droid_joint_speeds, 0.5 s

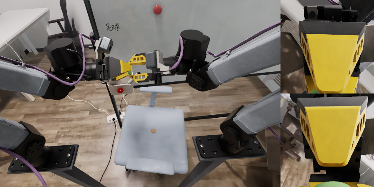R joints 37 76 22 53 -53 -45, 179 -10 1143, 0 100 -1, 72 0 70, 31. L joints -38 78 25 51 51 -45, 184 1 1142, 1 -100 -2, -69 -3 73, 66. Camera -166 -35 1418, 66 1 -75, -5 -100 -6

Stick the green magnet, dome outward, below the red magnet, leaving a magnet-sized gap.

[0.00, -0.01, 0.00, -0.01, 0.01, 0.00, 0.75, 0.01, 0.01, 0.00, 0.01, 0.02, -0.01, 0.80]
